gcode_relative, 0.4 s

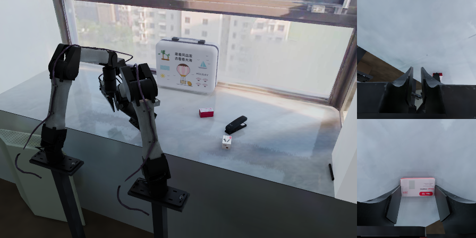R 315 -20 19, 54 -33 -77, -50 -87 2, 67. L 352 164 75, -5 2 -100, 80 -60 -5, 16. Camera -645 -562 794, 78 31 -55, 37 -93 0

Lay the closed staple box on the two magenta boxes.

T1 G91 G1 X8.7 Y-7.6 Z33.5 A-0.1 B0.1 C2.8 S64.2
